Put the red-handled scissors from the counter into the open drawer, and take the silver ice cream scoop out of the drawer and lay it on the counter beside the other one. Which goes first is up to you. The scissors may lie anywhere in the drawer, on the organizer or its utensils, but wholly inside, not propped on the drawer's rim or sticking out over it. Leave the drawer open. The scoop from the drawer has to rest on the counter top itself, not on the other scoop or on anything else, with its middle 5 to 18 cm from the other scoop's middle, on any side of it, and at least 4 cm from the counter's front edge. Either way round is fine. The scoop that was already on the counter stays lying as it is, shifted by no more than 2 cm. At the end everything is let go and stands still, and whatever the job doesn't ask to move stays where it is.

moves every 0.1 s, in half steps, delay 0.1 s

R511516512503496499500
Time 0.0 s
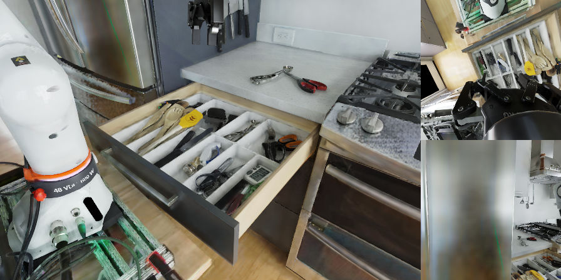C536 R496547415495597475455520587088e413458352

R521532524507492498500
R533552539509488499500
R541566548511484499500
R542570550513484500500
R543572553513484500500
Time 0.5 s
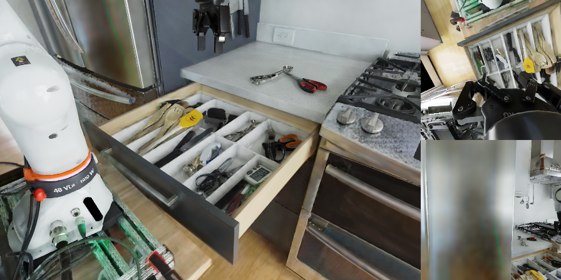C536 R501555421498598480450517585088e417458355

R543570555515484499500
R544570557515482499500
R529550544513486500500
R529550544512486502500
R534552550515486501500
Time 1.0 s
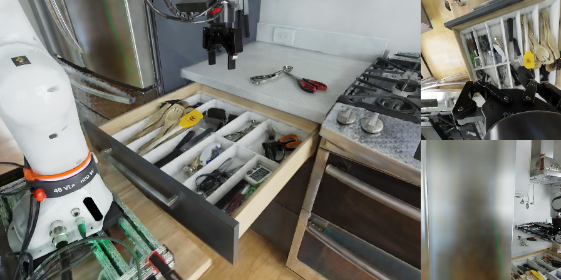C536 R509567429502599486442512581088e425459362

R540560556517484500500
R531548545513488500500
R533552545512488502500
R537554551513486500500
R542554557515484501500
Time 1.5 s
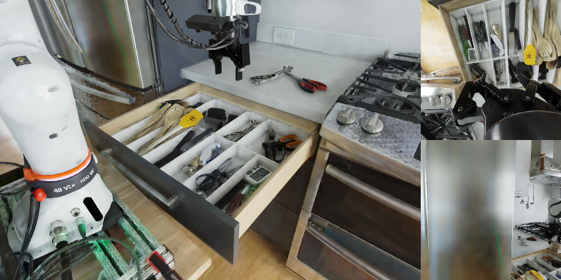C536 R515578436504600494436507576088e433460367

R536544548511488499500
R534540543511488499500
R533534541511490499500
R529528538508490501500
R526524534508492501500
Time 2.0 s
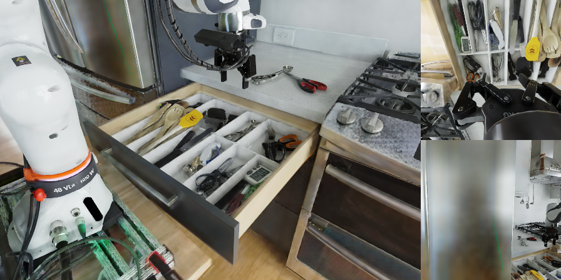C536 R520586442505600500431503572088e439462373

R523520531506494500500
R521516526506494500500
R519514524506494500500
R518512523506494500500
R518510523506496500500
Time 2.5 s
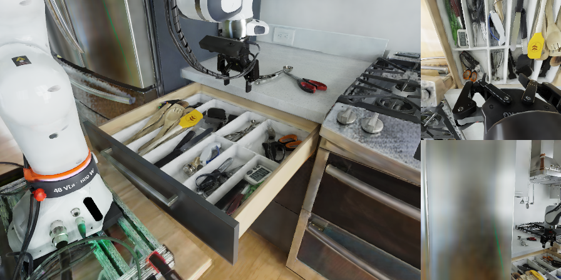C536 R522590445505600502428502570088e443464376

R518510521506496500500
R515506518506496500500
R512502515
R511500512
R509496510
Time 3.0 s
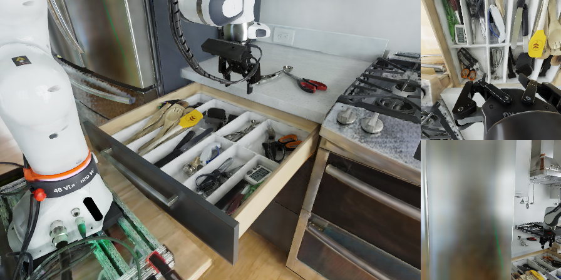C536 R523592447505600504427501569088e445465377

R509496510
R508498507
R505500504
hold
hold
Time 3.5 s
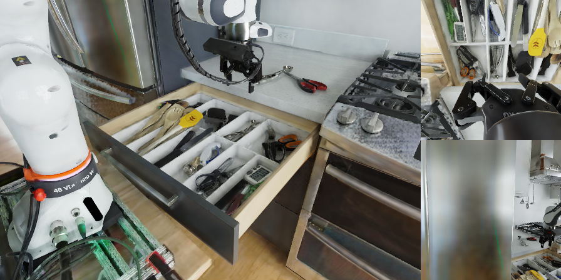C536 R524592448505600506427500568088e445465377

hold
hold
hold
R506516508501500498460
R511532517504500495460
R521556526506500494460
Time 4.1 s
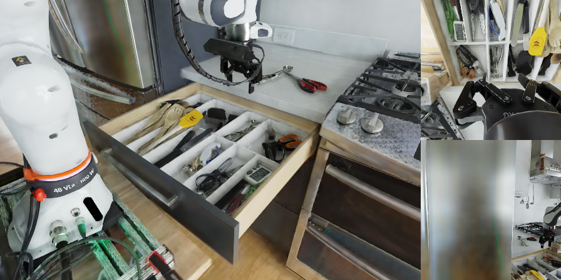C536 R525593449506600507427500568076e447466378

R527576532510498491460
R524572529509498492460
R525576532509498492467
R528576535510498491476
R529574538511498491486
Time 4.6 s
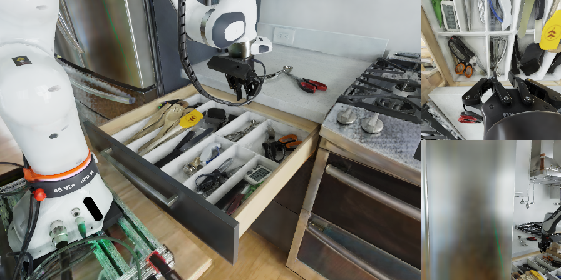C536 R530606454512598513426500568029e454472385

R525580538511498491495
R523586538511498493500
R521578532508498494500
R517580529506498496500
R515576524
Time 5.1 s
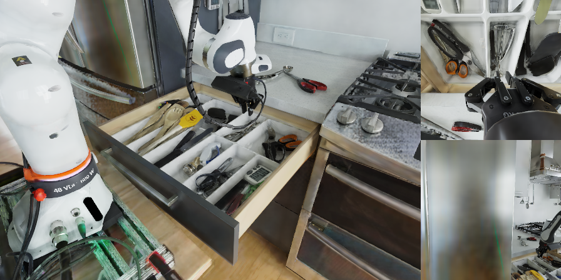C536 R535621458517597518426501567024e462480392

R511568523
R508548520
R504540518
R503532516
R502530513
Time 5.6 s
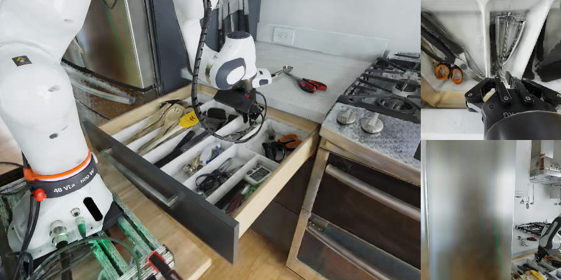C536 R536631460518597519426501567024e468487396

R501528511
R501524511
R501522511
R499520510
R499520510
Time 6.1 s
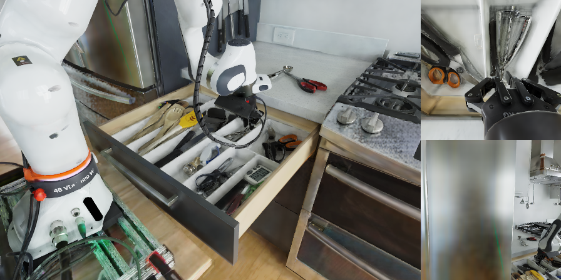C536 R537636461518597519426500567024e470491398

R499518510
R499512510
R499506508
R497500508
R497498508
